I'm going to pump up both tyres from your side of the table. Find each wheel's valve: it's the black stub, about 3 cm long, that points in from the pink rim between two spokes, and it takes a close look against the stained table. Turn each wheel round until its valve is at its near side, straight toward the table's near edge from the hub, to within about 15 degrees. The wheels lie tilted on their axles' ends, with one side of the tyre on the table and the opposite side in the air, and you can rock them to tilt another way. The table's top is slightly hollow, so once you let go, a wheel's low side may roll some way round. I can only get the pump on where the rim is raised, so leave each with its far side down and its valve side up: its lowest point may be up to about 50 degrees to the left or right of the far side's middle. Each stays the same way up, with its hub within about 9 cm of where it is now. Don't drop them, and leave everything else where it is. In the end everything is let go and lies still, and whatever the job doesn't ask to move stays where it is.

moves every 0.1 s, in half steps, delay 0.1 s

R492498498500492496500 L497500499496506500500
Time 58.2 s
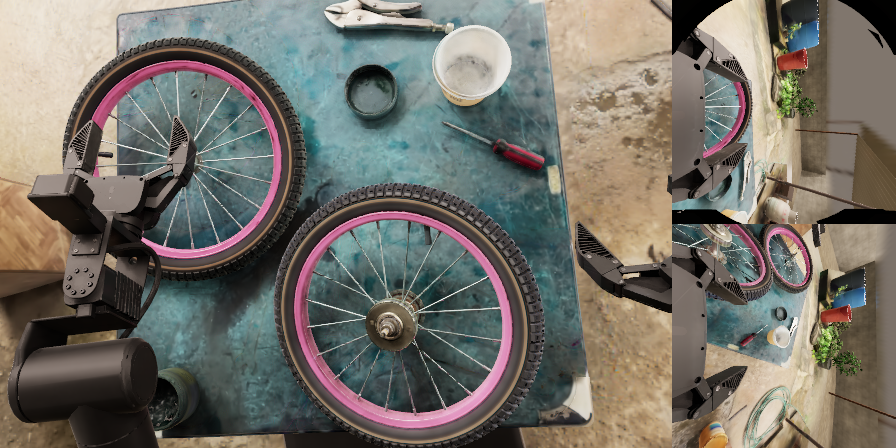C579 R563653280465558573590499543108e581640158 L421652314500526597600501500108e429649170

R485498495499484491500 L496500498494510502500
R474498493499472487500 L487494499492516503500
R467498490498466482500 L487498499488522503500e417474515
R468500487497464481500 L478496500487522506500e410468519
R466500488497464481500 L481500500486522509500
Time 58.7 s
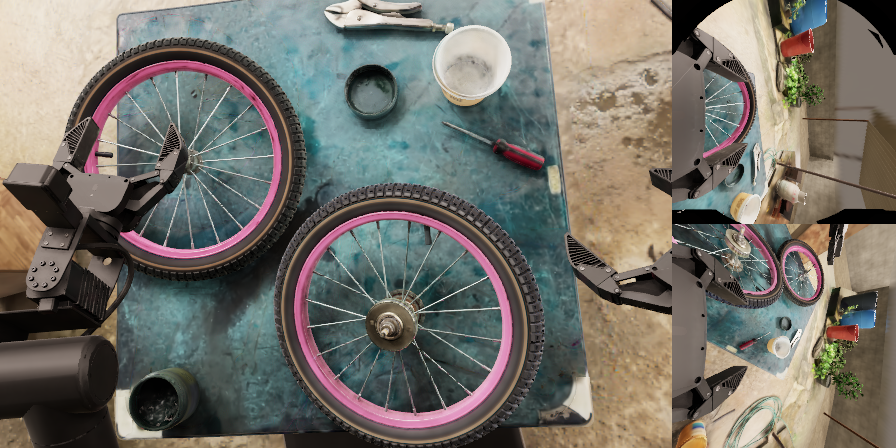C579 R557651278457563565579491561108e592636161 L420652313514534593599501485108e418646172

R466500488498464482500 L487500499485522507500
R466500488498464482500 L487500499488524508500
R468502487498464482500 L486500500488524508500
R466502488500462481500 L487504499486522509500
R466502488501464483500 L487502499488522510500
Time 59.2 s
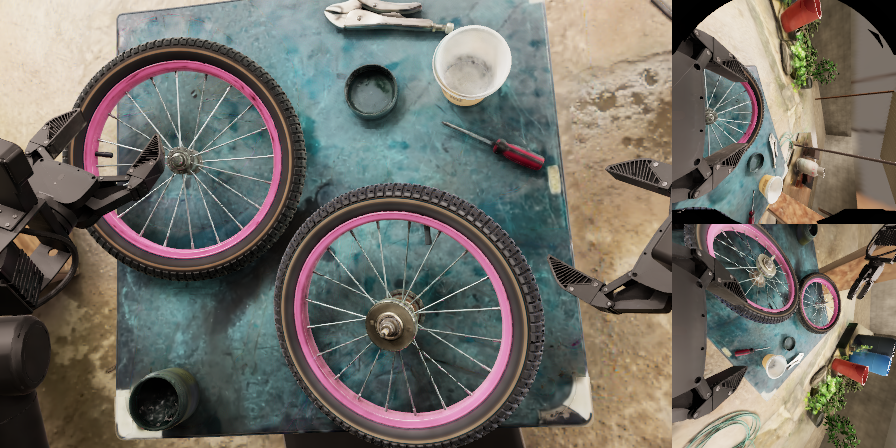C579 R548651275449571549552481583108e607626169 L417653312530546583593504464108e402637177

R467502490501464483500 L487504499489522509500
R467502490500464481500e544450555 L486504500489522509500
R469502492500464481500e541446561 L487506499488524510500
R466502491499462484500 L486504500489524512500
R467502490499462484500 L486504500491522513500
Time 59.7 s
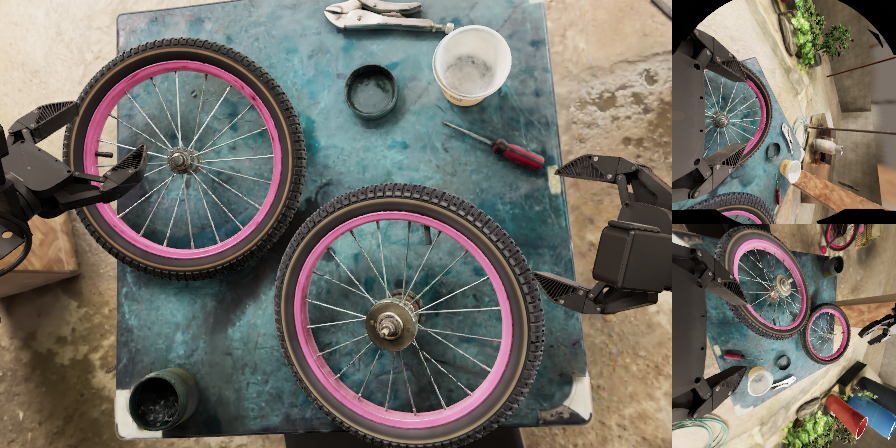C579 R539651272447579531519475595108e618614182 L414655311543558570583506444108e391626184

R467502490501464483500 L486506500491522513500
R466502491501464483500 L487508499491522513500
R466504491499462484500 L486506500491522513500
R467502493500462486500 L486506497491524513500
R467502493502464485500 L485506498492524514500
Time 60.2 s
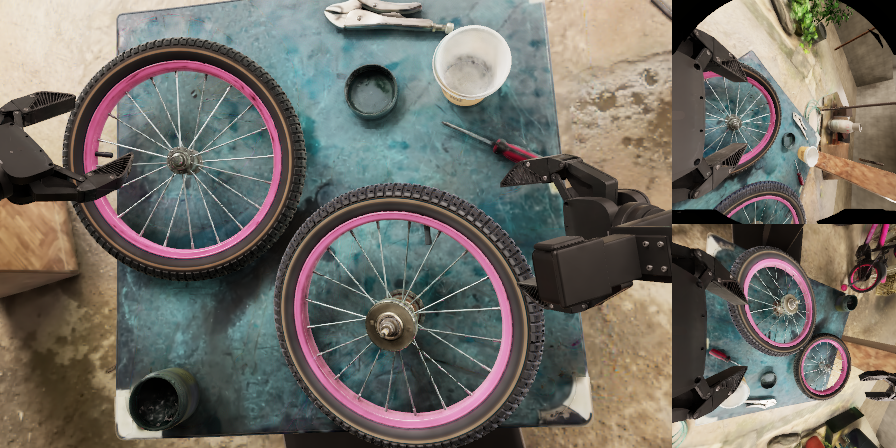C579 R530652269451586513482475595108e622602199 L411656310549568555568509427108e386617190

R466502495501464483500 L486508500492522514500
R463502495500462486500 L486508500494522513500
R459500495501464487500 L486508500495522515500
R461502494500464486500 L487510499495522515500
R457502492500462486500 L489508498495524515500
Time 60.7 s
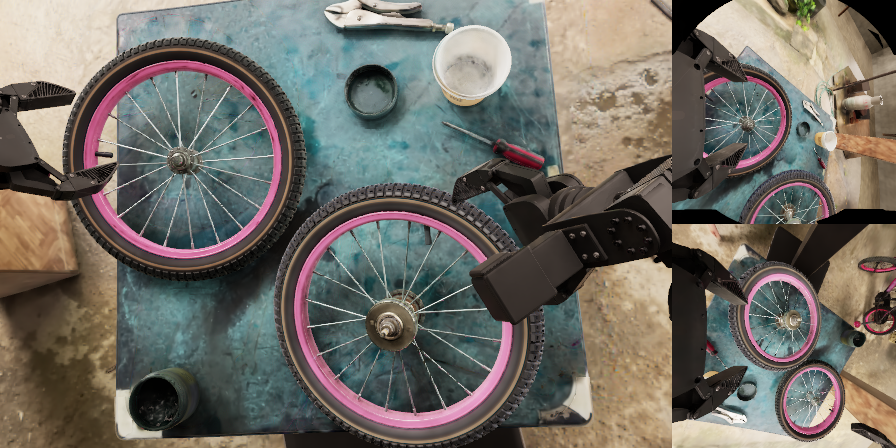C579 R522653266463593498448481583108e615604214 L408659309550577540549513414108e385611198

R456504495500464486500 L487508499497524514500
R458506494500464486500 L487508499497522514500
R458506494499464487500e451494564 L486510497498522515500
R458508494498464485500e449484565 L487510499498522515500
R462508493500464481500 L487510499500522514500
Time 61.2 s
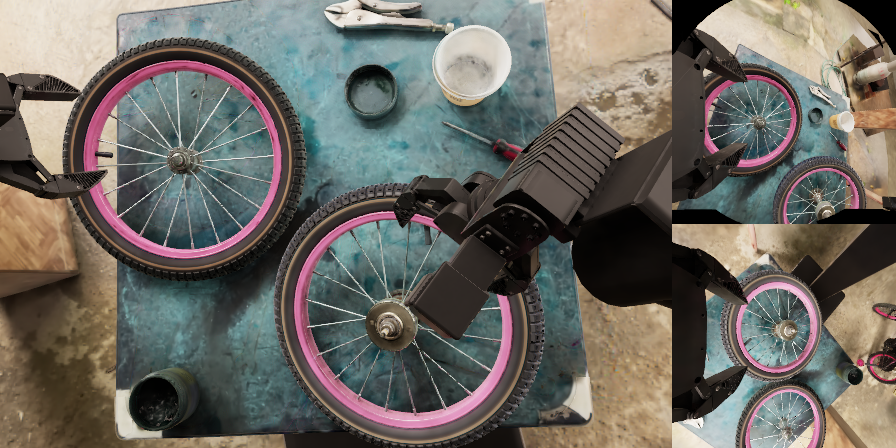C579 R512656263478597486422491562108e601609229 L404661307546584527528515405108e387607204

R460508492498464482500 L487510499500524514500
R457510492496464483500 L486512497500524514500
R458512494498464482500e432472557 L487512499501522513500
R457512492498464482500e434452561 L486512497502522515500
R465510496500468481500 L486510497502520515500
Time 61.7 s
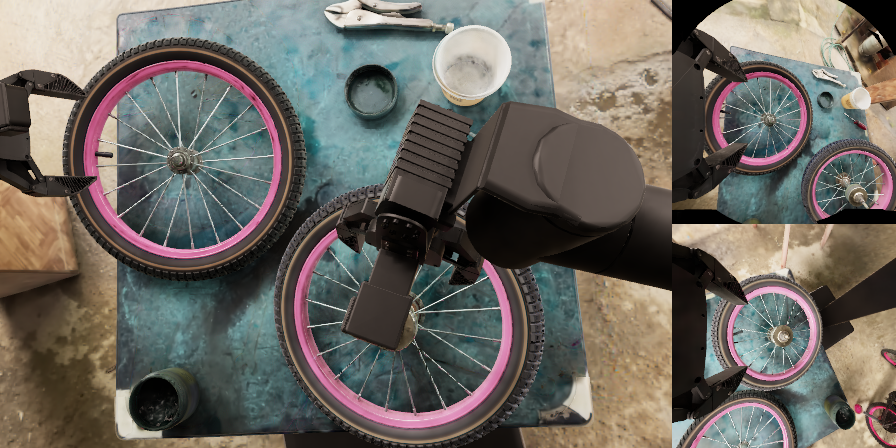C579 R502659260499598480406506533108e585607242 L401664307540590519504519402108e390604210

R477506498500480488500 L493506500501512509500
R481508496498484489500e461466527 L494506499500510507500
R481508496499484487500e456462528 L494508499500512507500
R480506498500482488500 L494506499502512506500
R485506498499486491500 L494504499502510506500
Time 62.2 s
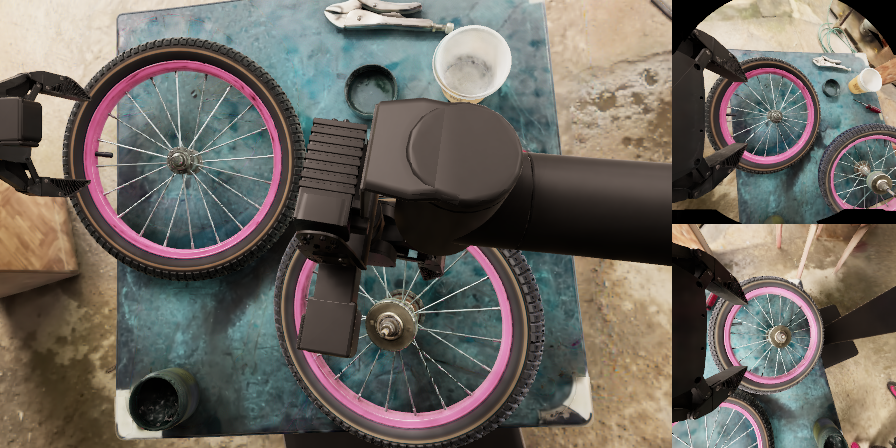C579 R496661258514597480403517514108e573598251 L399666306534593515490520402108e392602214

R492506498498492494500e476470515 L494504499500506504500
R491504496500492496500e479462516 L498502501502504503500
R493502504503492493500 L496504500502506503500
R490504499500490493500 L496504498502508503500
R491504496498490494500e470470512 L496504500500506504500
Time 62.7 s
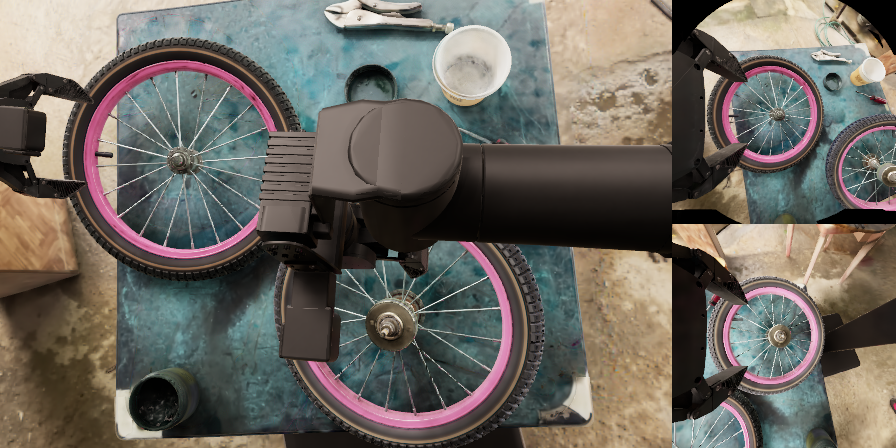C579 R493662258521596481403523505108e566593254 L398667306532594515483521404108e393601215

R492504498500494496500e479460511
R502500506
R502500503
hold
hold
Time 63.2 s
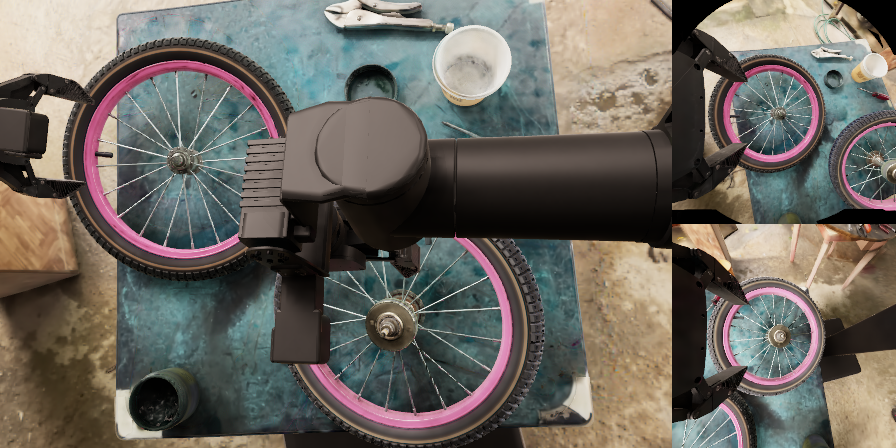C579 R492662257524595481403525502108e562588256 L398667306531594514481521404108e393599216

Le487474499
Le477446501
L486504492499500506500e480432506
L486500497e490426514
L480484510504496502500e498416520
L477466524511492498500e509404530
